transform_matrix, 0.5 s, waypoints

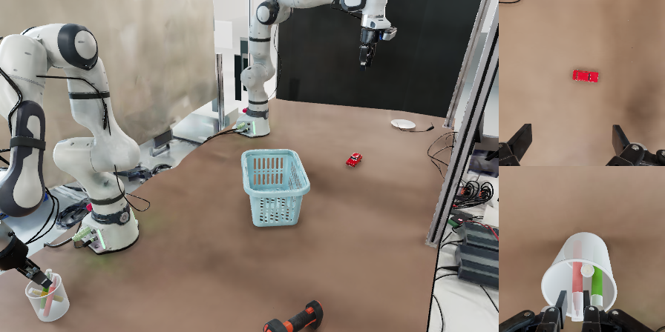R 74 -828 114, 12 30 -95, -99 11 -9, 22. L 566 463 458, 2 -1 -100, -3 -100 1, 88. Camera 882 -1126 857, -43 75 -50, 87 49 0
right matrix: -0.073 -0.990 0.121 0.074 -0.949 0.106 0.296 -0.828 -0.306 -0.093 -0.947 0.114; gripper: 0.022
left matrix: 0.999 -0.031 0.019 0.566 -0.030 -0.999 -0.014 0.463 0.020 0.014 -1.000 0.458; gripper: 0.088

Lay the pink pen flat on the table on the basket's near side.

right matrix: -0.060 -0.992 0.116 0.077 -0.947 0.093 0.307 -0.816 -0.315 -0.091 -0.945 0.075
